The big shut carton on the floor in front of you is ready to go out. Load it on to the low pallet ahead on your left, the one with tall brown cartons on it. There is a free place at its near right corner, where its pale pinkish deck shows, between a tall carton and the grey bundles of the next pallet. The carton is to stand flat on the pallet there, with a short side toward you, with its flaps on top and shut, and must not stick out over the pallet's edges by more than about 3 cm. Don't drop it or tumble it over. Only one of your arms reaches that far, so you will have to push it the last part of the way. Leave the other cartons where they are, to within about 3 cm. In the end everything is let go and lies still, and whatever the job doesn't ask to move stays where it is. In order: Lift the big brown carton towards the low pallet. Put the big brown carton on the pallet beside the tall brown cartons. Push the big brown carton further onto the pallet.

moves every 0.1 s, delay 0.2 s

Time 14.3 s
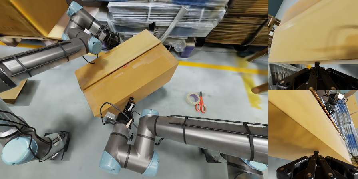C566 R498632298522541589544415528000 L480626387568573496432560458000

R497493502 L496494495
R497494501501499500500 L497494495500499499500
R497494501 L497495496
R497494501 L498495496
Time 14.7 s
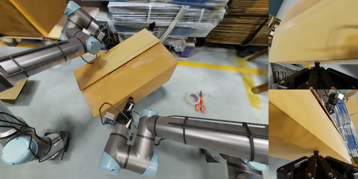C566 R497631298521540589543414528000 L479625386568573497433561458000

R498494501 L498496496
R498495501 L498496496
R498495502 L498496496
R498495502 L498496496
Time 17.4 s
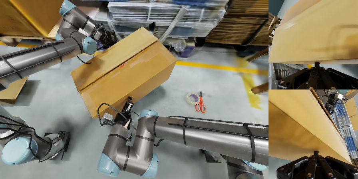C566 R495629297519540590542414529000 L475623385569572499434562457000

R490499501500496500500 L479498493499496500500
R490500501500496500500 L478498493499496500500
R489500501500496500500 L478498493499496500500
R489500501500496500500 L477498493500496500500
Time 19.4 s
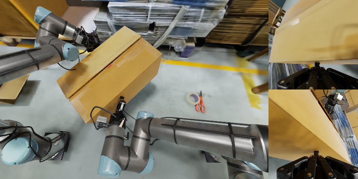C566 R484628298504539592536414535000 L449622381569572511443563447000

R488499506500496500500 L477498494500496499500
R488499506500495500500 L477498494500496499500
R491499505500496500500 L483499494500496499500
R491499506500496500500 L483499495499496499500
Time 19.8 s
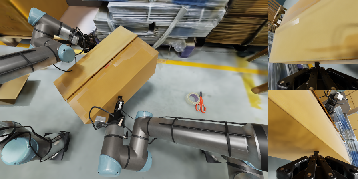C566 R481628299501539592534414537000 L444622381568572513445563445000

R491499506500496501500 L483499495499496499500
R490499507500496501500 L481498495499496499500
R490500507500496500500 L479498494500496500500
R489500507501496500500 L478498494500496500500
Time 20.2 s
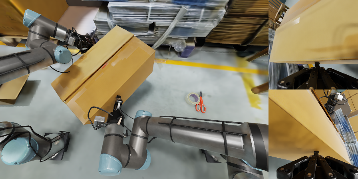C566 R479628300497539592533414538000 L438622380568571516448563442000

R489500507501496500500 L478498494500496500500
R489499507500496500500 L477499494500496499500
R489499508500495500500 L477499495500496499500
R491499507500496500500 L483499495500497499500
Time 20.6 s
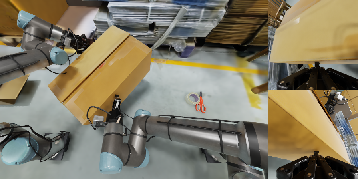C566 R476628301494539592531413539000 L432622380567572519450563441000

R491499507500496500500 L483498495499496499500
R490499507500496500500 L483498495499496499500
R490499508500496500500 L481498495499496499500
R489499509500496500500 L479499495500496499500
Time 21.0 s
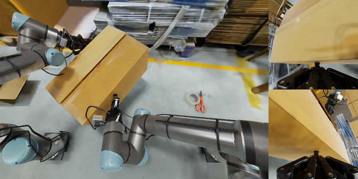C566 R474628302490539592529413540000 L427622379567571521452563439000

R489499509500495500500 L478499495500496499500
R488500509500495500500 L477499495500495499500
R488500509500495500500 L477499495500495499500
R488500509500495500500 L477499495500495500500
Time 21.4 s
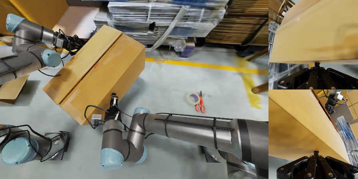C566 R472627303487539591528413541000 L423622379566571523454563437000

R491500507500496501500 L483498495500496500500
R491499508500496501500 L483498495500496500500
R490499508500496501500 L483498495499496499500
R489499509500496500500 L481499495499496499500
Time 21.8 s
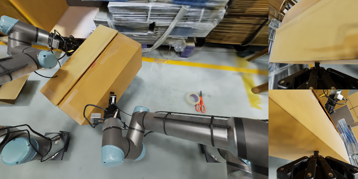C566 R470627305483539591526413542000 L417622378565571526457563435000

R488499510500495500500 L479499495499496499500
R488499511500495500500 L478499495500495499500
R488499511500495500500 L478498495500495499500
R488499511500495500500 L478498495500495499500
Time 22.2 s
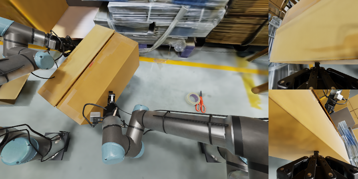C566 R467627306480539590524413543000 L411622377564571529460563433000

R488499511500495500500 L478499495500495499500
R490500509500496500500 L483499495500496499500
R490500509500495500500 L483499495500496499500
R490500510500495500500 L482499495500496499500
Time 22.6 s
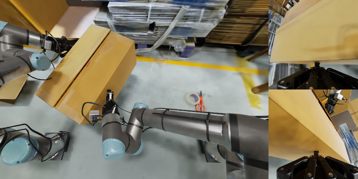C566 R465627308476539589522413544000 L405622377563571532464563432000

R489500511500495500500 L481499495500496499500
R488499512500495500500 L479499495499496500500
R488499512500494500500 L478499495499495500500
R487499512500494501500 L478499495499495500500
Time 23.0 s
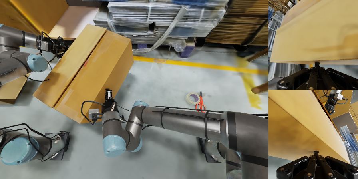C566 R462627310472539588520413545000 L400622376562570535466564431000

R487499512500494501500 L478499495499495499500
R487500512500494501500 L478499495500495499500
R490500510500496500500 L483499496500496499500
R490500510500496500500 L484499496500496499500
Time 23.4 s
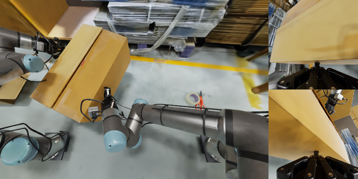C566 R460627312469539586518413546000 L395622376560571537469563429000

R491500510500496500500 L485499496500496499500
R490500510500496500500 L485499496500496499500
R491500510500496500500 L486499497500496500500
R491500510500496500500 L487499497500497500500
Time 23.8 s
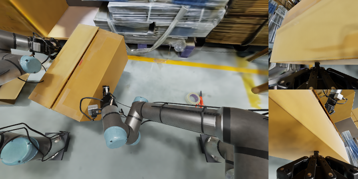C566 R458627315465539585516413547000 L390622375559571539473563428000

R491500509500496501500 L488499497500497500500
R492500509500496501500 L490499497
R493499508500497501500 L491499497500498499500
R493499507 L492499497500498499500
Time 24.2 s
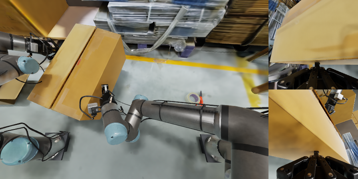C566 R456627317462539584514413547000 L386622375557571541475563427000

R494499507500498500500 L493499497
R494500506 L494499497500498499500
R494500506500498500500 L495499497
R495500505 L496499497
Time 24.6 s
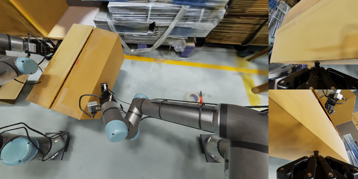C566 R454627318461539583514413548000 L384622374557571543476563426000

R495500505500498500500 L497499497
R496500504 L497499497500499500500
R496500504 L498499497
R496500504500498501500 L498499497
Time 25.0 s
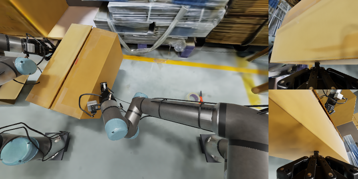C566 R454627319460540583513413548000 L382622374556570543477564426000

R496500504 L498499498499499499500
R496500504 L498499498
R497500504 L498499498
R497500503 L499499498
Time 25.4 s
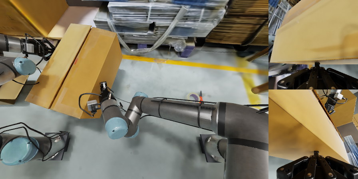C566 R453627320459539582513413548000 L381622374555571544478563426000

R497500503500499500500 L499498498500499499500
R496500503 L499498498
R496500504 L499498498
R496500504500498500500 L498499498
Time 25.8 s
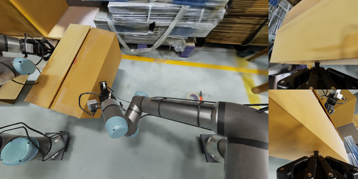C566 R453627320458539582512413548000 L380622374555571544479563425000

R497500503 L499499498
R497500503 L501499498
R498500502 L502499498
R498500501 L502499498
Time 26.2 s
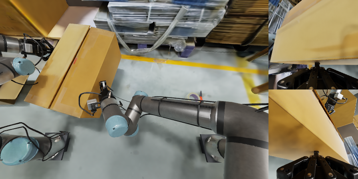C566 R452627321457539581511413548000 L379622374555571545480563425000

R498500501 L503499498
L503499498
L503499498
L503499498
L503499498
L503499498
L503499498
L503499498
R496500505500498500500 L497499497500499500500
R492500509500497500500 L491499496500497500500
R489500513500495501500 L485499496500496500500
R487500515500494501500 L481499496500495499500
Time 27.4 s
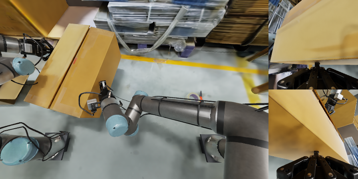C566 R452627321457539581511413548000 L378622374555571545480563425000

R486500516500493501500 L480499496500494499500
R486500516500493501500 L479499496500494499500
R485500516500493500500 L478499496500494499500
R487500515501494500500 L481499496500495499500
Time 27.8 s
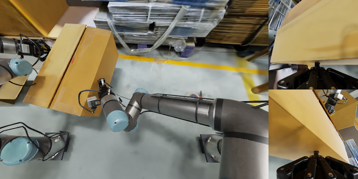C566 R449627324453539579509413549000 L374622373552571548483563425000

R486500515501494500500 L481499496501495499500
R486500516501494500500 L480499496501494499500
R485500518501493500500 L479499496501494499500
R484500519501493500500 L479499496501493499500
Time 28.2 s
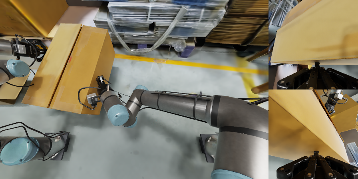C566 R446627328449539576506413549000 L367622373550570551488564424000

R484500519500492500500 L478499497500493499500
R484500519500492500500 L478499497500493499500
R484500519500492500500 L478499497500493499500
R485500517500493500500 L481499497501494499500
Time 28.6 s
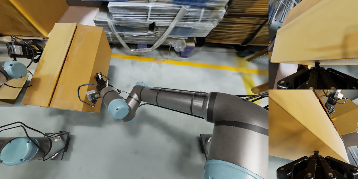C566 R443627332445539574503413548000 L361622372547570554493564424000

R486500517501494500500 L482500497501495500500
R485500518501494500500 L483500498501495500500
R485500519501493500500 L482500498501495499500
R484500520501493500500 L482500499501494499500
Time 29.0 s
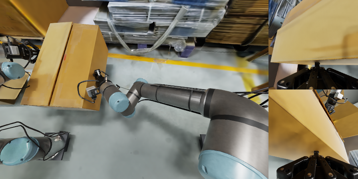C566 R440627336441539571500413548000 L357622372544569557497565424000

R484500520500493500500 L482499499500494499500
R484500520500493500500 L482500499500494499500
R484500520500493500500 L482500499500494499500
R486501517500493500500 L485500499500495499500
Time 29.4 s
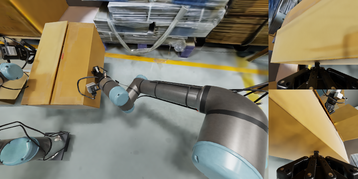C566 R436627341437539568497412548000 L351622372541569560501565424000

R486501518501493500500 L486500500500495499500
R486501518501494500500 L486500501500495499500
R486500519501494500500 L486500502500495499500
R486500520500494500500 L486500503501495499500
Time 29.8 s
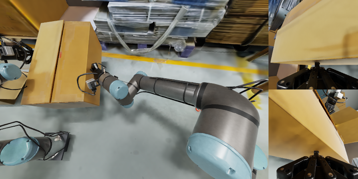C566 R434627345434539565495412547000 L347622372538569562505565424000

R486500520500494500500 L486500503501495499500
R486500520500493500500 L487500504501495499500
R485500521500493500500 L487500504500495499500
R487500518500494500500 L489500503500496499500
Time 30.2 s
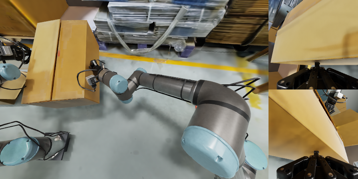C566 R431627350431538562493412547000 L343622372535568564509566425000

R487500518500495500500 L490500505500496500500
R488500518500495501500 L491499507500496500500
R488500519500495501500 L491499509500497500500
R488500520500495501500 L491499510500497499500
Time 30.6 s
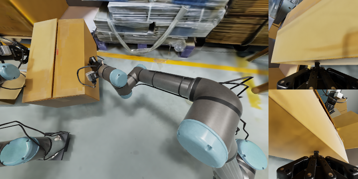C566 R428627356428538558490412546000 L339622374532568565512566425000

R488501521500495500500 L492499511500497499500
R488501521500496500500 L492499511500497499500
R488501522500496500500 L492499511500497499500
R490501518500496500500 L493499510500497500500
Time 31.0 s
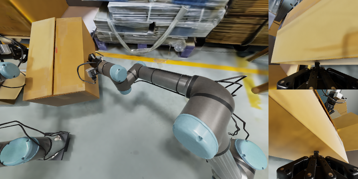C566 R426627361426538556489412546000 L336622376530569566515565426000

R490500519500497500500 L494499512
R491500519500497500500 L496498515
R492500520 L496498517
R492501521 L497498519501499499500
